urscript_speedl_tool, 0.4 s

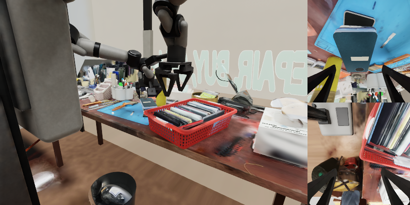R 67 125 523, -2 100 -1, 58 2 82, 89. L -33 243 879, -8 92 38, -98 0 -20, 89. Camera 349, 0 30 95, 100 0 0

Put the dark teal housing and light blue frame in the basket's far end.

speedl(in_tool([0.000, 0.000, 0.000, 0.00, 0.00, 0.00]), a=5) # right
rq_move(3) # right
speedl(in_tool([0.003, -0.006, 0.015, -0.01, -0.02, -0.02]), a=5) # left
rq_move(2) # left
